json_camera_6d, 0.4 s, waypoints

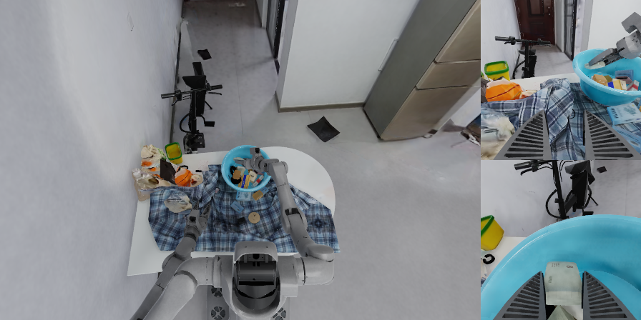R 0 3 1599, -51 -9 86, 86 -14 50, 56. L -201 245 1370, 13 -49 86, 99 12 -8, 54. Camera 1444, 0 -56 -83
{"right": {"position": [0.000, 0.003, 1.599], "rotation": [-0.074, -0.985, -0.153, 0.857, -0.141, 0.496], "gripper": 0.056}, "left": {"position": [-0.201, 0.245, 1.370], "rotation": [0.061, -0.864, -0.500, 0.990, 0.118, -0.083], "gripper": 0.054}}

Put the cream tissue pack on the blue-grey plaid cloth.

{"right": {"position": [-0.004, 0.013, 1.542], "rotation": [-0.051, -0.975, -0.215, 0.865, -0.151, 0.478], "gripper": 0.052}, "left": {"position": [-0.202, 0.245, 1.370], "rotation": [0.061, -0.863, -0.501, 0.990, 0.118, -0.082], "gripper": 0.055}}
